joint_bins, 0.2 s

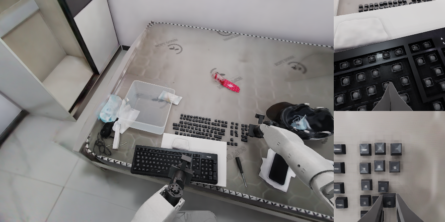R joints -21 -37 37 50 -66 -37 -13, 592 -465 42, 33 -7 -94, -23 -97 -1, 16. L joints -14 19 -43 -97 19 20 -23, 377 -29 134, 73 -30 -62, -38 -92 0, 0. Torso joints -334. Base. Camera 161 61 970, 54 0 -84, 0 -100 1

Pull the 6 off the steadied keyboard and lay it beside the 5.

128 128 128 128 128 128 128 31 128 128 128 128 128 128 128 0 128 128 128 128
